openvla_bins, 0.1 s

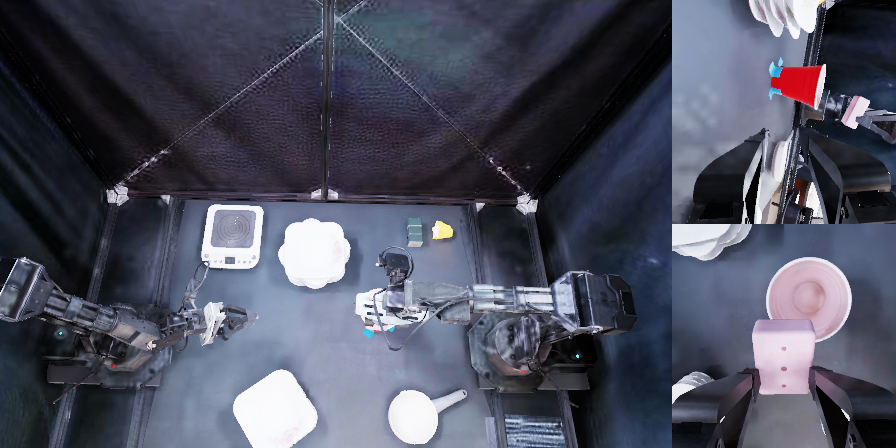R 94 207 1060, -19 35 92, 98 14 15, 35. L -197 220 1128, 86 -9 51, 38 -56 -73, 22. Camera 1243, 3 -43 -90

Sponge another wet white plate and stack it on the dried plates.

128 129 130 127 131 127 0 133 118 133 127 126 121 93
